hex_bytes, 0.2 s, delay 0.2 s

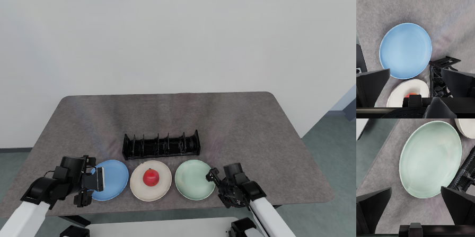R 163 746 259, -30 88 36, -57 -47 67, 85. L -327 666 262, -1 88 48, 0 -48 88, 92. Camera 834, 1 75 66, 100 -1 0

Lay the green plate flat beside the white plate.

77A8C8848800800800000800800800800800800006
